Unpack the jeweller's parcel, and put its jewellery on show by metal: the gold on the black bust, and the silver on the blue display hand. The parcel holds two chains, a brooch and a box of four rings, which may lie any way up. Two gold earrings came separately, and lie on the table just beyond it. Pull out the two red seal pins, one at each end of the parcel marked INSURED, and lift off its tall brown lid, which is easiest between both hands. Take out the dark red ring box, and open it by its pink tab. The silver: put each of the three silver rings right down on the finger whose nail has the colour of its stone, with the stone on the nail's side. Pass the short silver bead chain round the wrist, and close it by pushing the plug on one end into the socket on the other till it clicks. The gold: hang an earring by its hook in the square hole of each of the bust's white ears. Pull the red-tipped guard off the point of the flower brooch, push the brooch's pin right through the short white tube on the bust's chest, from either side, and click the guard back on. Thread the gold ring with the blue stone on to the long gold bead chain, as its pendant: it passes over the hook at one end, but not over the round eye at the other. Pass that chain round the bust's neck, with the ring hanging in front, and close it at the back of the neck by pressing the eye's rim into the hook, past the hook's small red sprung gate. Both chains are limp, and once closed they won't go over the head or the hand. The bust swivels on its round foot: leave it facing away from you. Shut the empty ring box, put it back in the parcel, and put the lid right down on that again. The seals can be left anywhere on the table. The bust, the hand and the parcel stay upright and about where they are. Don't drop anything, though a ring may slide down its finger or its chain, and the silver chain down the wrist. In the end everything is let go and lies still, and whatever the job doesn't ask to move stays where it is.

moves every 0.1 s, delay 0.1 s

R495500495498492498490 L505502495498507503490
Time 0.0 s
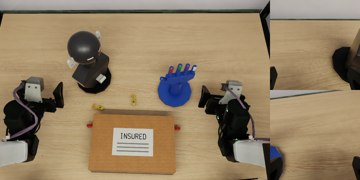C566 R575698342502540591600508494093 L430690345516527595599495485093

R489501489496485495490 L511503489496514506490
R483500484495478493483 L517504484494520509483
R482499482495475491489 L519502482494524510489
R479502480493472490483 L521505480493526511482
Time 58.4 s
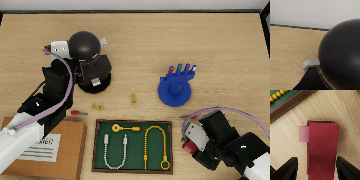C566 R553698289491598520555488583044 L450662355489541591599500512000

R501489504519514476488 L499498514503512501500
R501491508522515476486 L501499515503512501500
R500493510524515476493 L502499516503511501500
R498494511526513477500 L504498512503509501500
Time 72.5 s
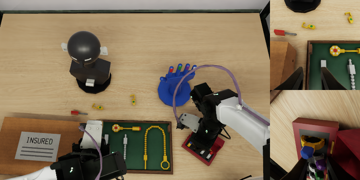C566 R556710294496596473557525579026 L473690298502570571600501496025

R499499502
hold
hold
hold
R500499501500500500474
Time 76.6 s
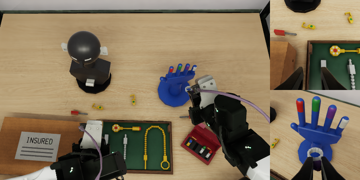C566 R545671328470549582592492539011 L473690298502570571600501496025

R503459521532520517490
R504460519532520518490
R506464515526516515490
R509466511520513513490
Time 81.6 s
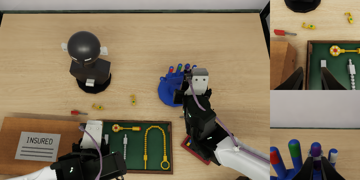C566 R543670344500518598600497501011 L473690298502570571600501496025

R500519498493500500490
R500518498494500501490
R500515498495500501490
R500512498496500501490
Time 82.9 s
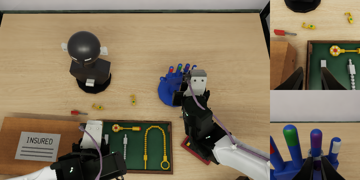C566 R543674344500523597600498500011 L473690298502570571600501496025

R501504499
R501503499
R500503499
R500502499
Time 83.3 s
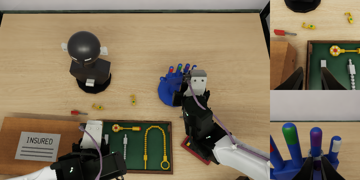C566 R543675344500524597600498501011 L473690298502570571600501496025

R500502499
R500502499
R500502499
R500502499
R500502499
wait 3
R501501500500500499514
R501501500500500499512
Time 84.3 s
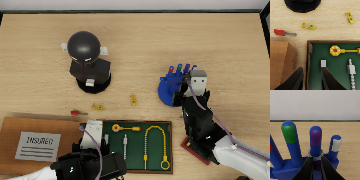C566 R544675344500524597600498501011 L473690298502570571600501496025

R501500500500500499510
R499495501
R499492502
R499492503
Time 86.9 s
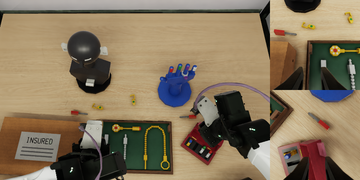C566 R558694306484595527575494566022 L473690298502570571600501496025

R505507474483487496500
R505505476484488496500
R506505478485489496500
R504503482488491497500
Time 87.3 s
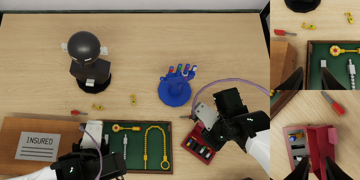C566 R560697300487598512567500575022 L473690298502570571600501496025

R504502483489493498500
R504500485490494498500
R504500486490494498500
R504501485489494498500
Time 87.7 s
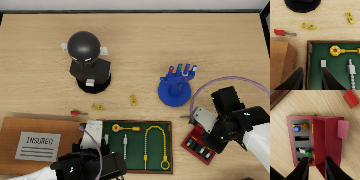C566 R561698297489599503562504578022 L473690298502570571600501496025

R505501484489494497500
R505501485490495497500
R504499487492496498500
R503498490494497499500
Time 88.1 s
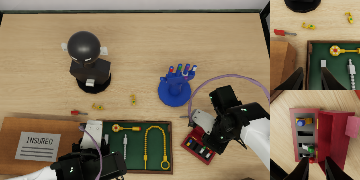C566 R561699295491600496558508581022 L473690298502570571600501496025

R502497492496498499500
R502497493496499499500
R502497494496499499500
R502497494496499500500
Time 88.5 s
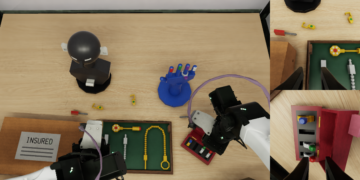C566 R561699295491599495557509581022 L473690298502570571600501496025

R502497494497500500500
R502498495
R501499496
hold
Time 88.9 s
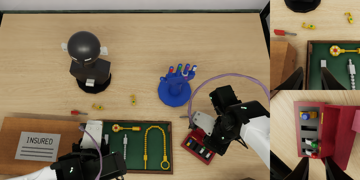C566 R562699293492599492557511581022 L473690298502570571600501496025

hold
hold
hold
hold
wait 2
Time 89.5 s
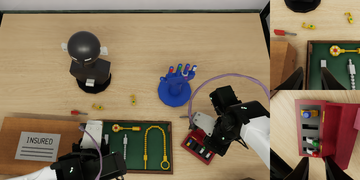C566 R562699293492599492557511581022 L473690298502570571600501496025

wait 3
R498507502497502500500
R496513503494504500500
R495518502491504500500
R495520501490504500500
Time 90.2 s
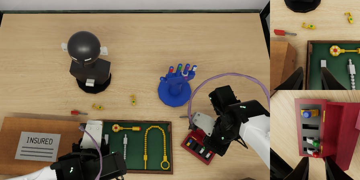C566 R562701293493599487558515580022 L473690298502570571600501496025

R495514502494503500500
R495512501495503500500
R495511500495502500500
R495512499494501500500
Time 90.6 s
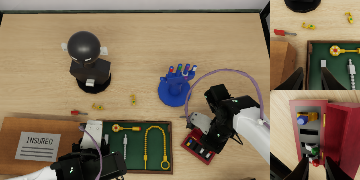C566 R561704293493598483560518578022 L473690298502570571600501496025

R496513498494501500500
R495512498495501500500
R495511498495500500500
R495511497495500500500
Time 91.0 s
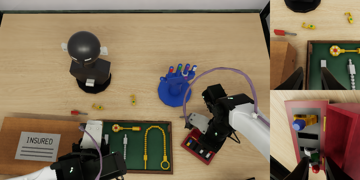C566 R561707293493597478560522577022 L473690298502570571600501496025

R496508497496500500500
R497506499
R497504500
R498504500
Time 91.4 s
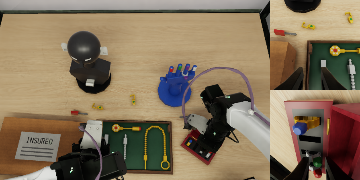C566 R561709292493596475560525576022 L473690298502570571600501496025

R498504500
R498504500
R498504500
R498503500
R499501499
hold
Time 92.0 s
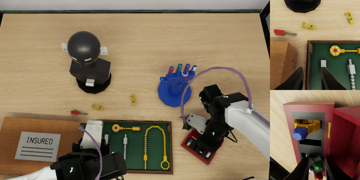C566 R560710292493596474560525576022 L473690298502570571600501496025

hold
hold
R500500499500500500478
R500500499500500500478
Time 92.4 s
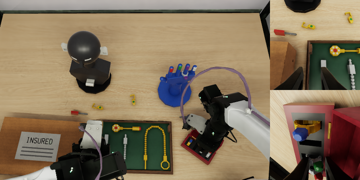C566 R560710292493596474560525576012 L473690298502570571600501496025

R501500499500500500488
R501500499500500500489
R501500499500500500488
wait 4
R500488499504500501490
R500476500509501502490
R498463503516503504490
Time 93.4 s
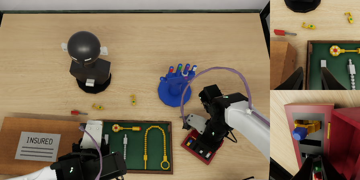C566 R560709293492597476560524576012 L473690298502570571600501496025

R497456505520505506490
R494461509520508508490
R491469512518510509490
R488475516517512511490
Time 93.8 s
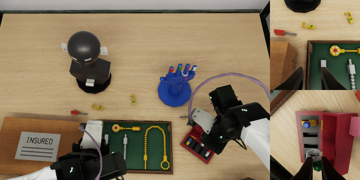C566 R559697296486599500562509578012 L473690298502570571600501496025

R486477520517513512490
R485477524519513513490
R484476527521513513490
R483476528522513513490
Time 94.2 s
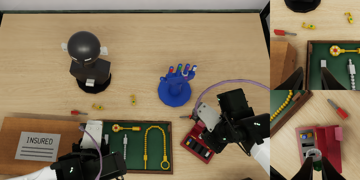C566 R556690300478595519570502571012 L473690298502570571600501496025

R482474530523513514490
R483473532524513514490
R485471534525514514490
R485470535526514513490
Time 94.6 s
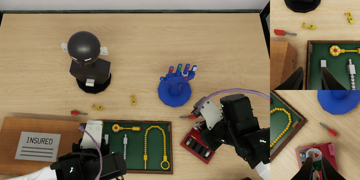C566 R551684306469585543578497562012 L473690298502570571600501496025

R486467536527515513490
R486465537527515513490
R488463539528516514490
R488461539529517515490
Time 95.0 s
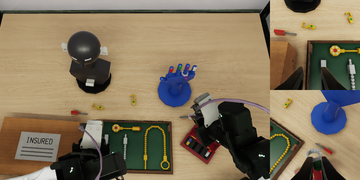C566 R547678312466571562584494553012 L473690298502570571600501496025

R489459539529517515490
R489456538530517515490
R490452538531517516490
R491451537532517517490
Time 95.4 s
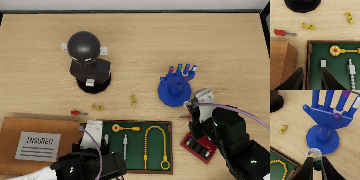C566 R543673320468552579590492542012 L473690298502570571600501496025

R492450536532518517490
R492450535532518517490
R492448533532518518490
R497453525526514516490
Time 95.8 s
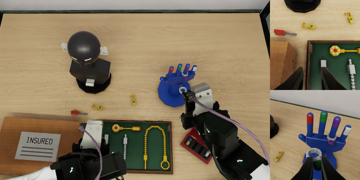C566 R539667328474531591595493530012 L473690298502570571600501496025

R501458516521511513490
R505464509515507511490
R504469505512505509490
R503478503508504507490
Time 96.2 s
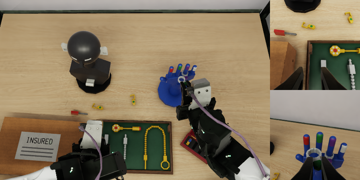C566 R538662331478520596597495523012 L473690298502570571600501496025

R503482502507503505490
R502485502505503505490
R500489501504501503490
R499494500
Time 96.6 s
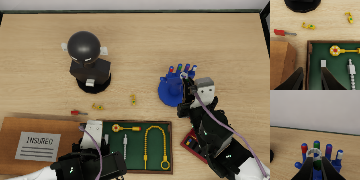C566 R539658332480514597598498520012 L473690298502570571600501496025

R499497500
hold
hold
hold
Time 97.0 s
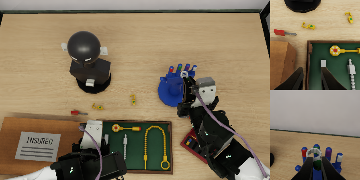C566 R539657332481512597598499520012 L473690298502570571600501496025

hold
R498500507501506500490
R497500513502512501490
R496498519503518502490
R498494522504520503490
R503488517505518504490
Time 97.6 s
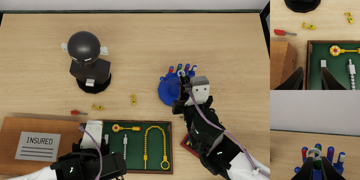C566 R537660335488513598599497512012 L473690298502570571600501496025

R507482513507515505490
R506484511507513505490
R503491512505511504490
R500496510503508503490
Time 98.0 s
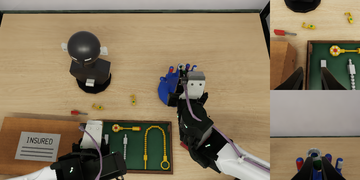C566 R538658339501509600600499499012 L473690298502570571600501496025

R500497509502505502490
R500497508502504502490
R499499508502502502490
R499499507502502502490
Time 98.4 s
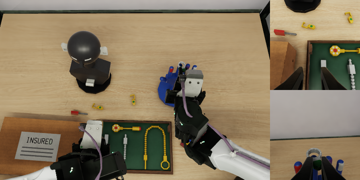C566 R537659341506507600600500494012 L473690298502570571600501496025

R500498506
R500497504
R500497504
R500499503
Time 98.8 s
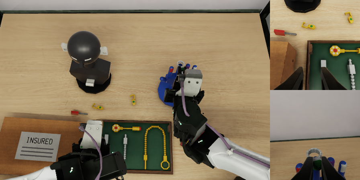C566 R537659341506506600600501494012 L473690298502570571600501496025

R500500504
R500500503
R500498502
R501498501
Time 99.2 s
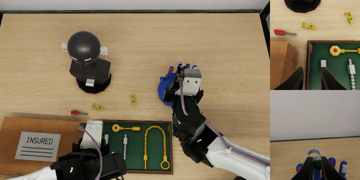C566 R537659342506506600600501494012 L473690298502570571600501496025

R501498501
hold
hold
hold
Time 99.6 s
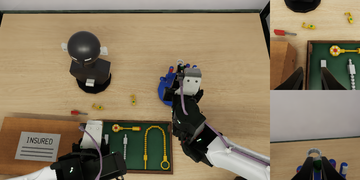C566 R537658342506506600600501493012 L473690298502570571600501496025

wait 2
R503503500499501499490
R505506499498502499490
R504506499
R503506499
R502506499
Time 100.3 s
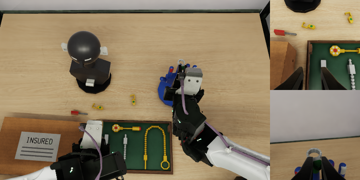C566 R537658342508506600600502492012 L473690298502570571600501496025

R501506499
R501506499
R501505499
R501505499
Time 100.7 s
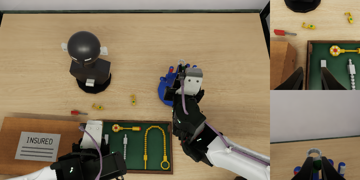C566 R538659342508506599600502492012 L473690298502570571600501496025

R501503499
R500502499
hold
hold
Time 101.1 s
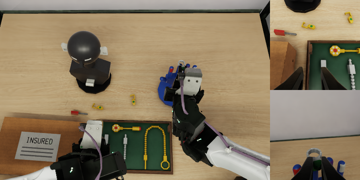C566 R538660342508507599600501491012 L473690298502570571600501496025

hold
R500505500499499500490
R500510500497499500490
R499518500495500500490
R499525500493500500490
R499529500491500500490
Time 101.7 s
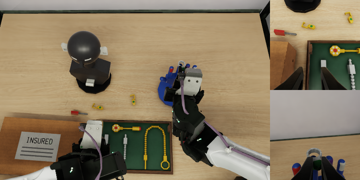C566 R538662342509509599600502491012 L473690298502570571600501496025

R499530500491500499490
R500528499492500499490
R500523499493500498490
R500521499494500499490
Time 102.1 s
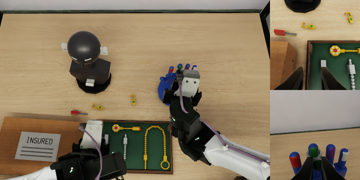C566 R538667342509515598600501490012 L473690298502570571600501496025

R500518499495500499490
R500520499495500498490
R500521499494500498490
R501519499495500498490
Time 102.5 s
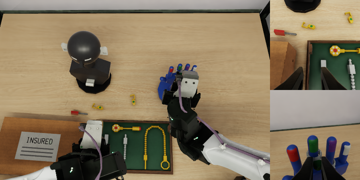C566 R538670342510518598599502490012 L473690298502570571600501496025

R501517499496500499490
R501515499496499498490
R501513499496499498490
R501510499497499498490
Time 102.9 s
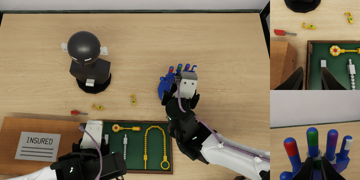C566 R538672342510520597599501490012 L473690298502570571600501496025

R500509499497499498490
R501509499497499498490
R501509499497499498490
R500508499
R501507499
R501506499
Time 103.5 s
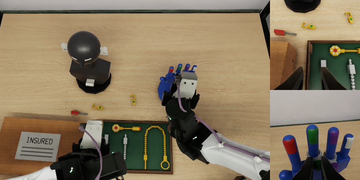C566 R538673342509521597600501490012 L473690298502570571600501496025

R501505499
R501505499
R501504499
R501503499
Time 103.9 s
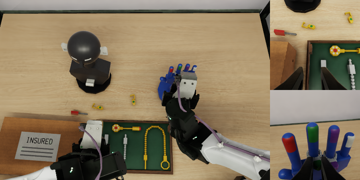C566 R538674342509522597600500491011 L473690298502570571600501496025

R501502499
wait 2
R501501499500501500514
R501500499500501500511
R501500499500501500510
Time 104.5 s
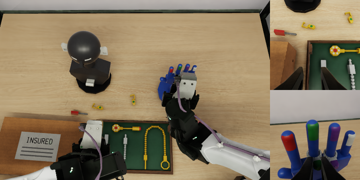C566 R538675342509523597600499491017 L473690298502570571600501496025

R498494501
R496489503504500503500
R496489503504500503500
R500489489503501502500
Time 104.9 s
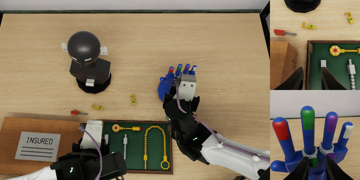C566 R539678341511525596599496490022 L473690298502570571600501496025

R504489474501501501500
R506490470
R511497469494497497500
R515508474487493494500
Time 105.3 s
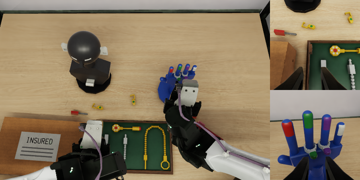C566 R539674336510523597600499490022 L473690298502570571600501496025

R517519474480489491500
R515526473476485490500
R514530473474483489500
R512534472472481488500
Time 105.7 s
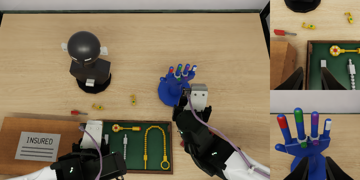C566 R545673329503535594600494498022 L473690298502570571600501496025

R510535470471479488500
R509532470471478488500
R507527469472478489500
R506522470473477490500
